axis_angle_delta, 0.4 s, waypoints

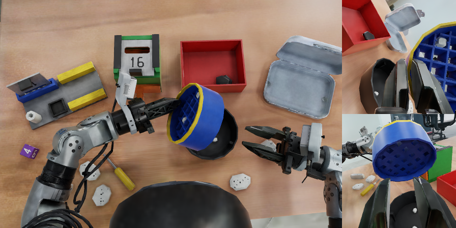R 200 -134 154, 36 93 4, 92 -34 -20, 24. L 285 0 116, 33 -94 -9, -50 -25 83, 6. Camera 113 16 689, 25 -1 -97, -4 -100 0

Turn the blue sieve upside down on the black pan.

right position: -0.2 2.4 1.2; rotation: 0.88 0.46 -0.09 13.3; gripper: 2.4
left position: -0.5 1.2 -0.1; rotation: -0.85 0.48 0.22 11.8; gripper: 0.0
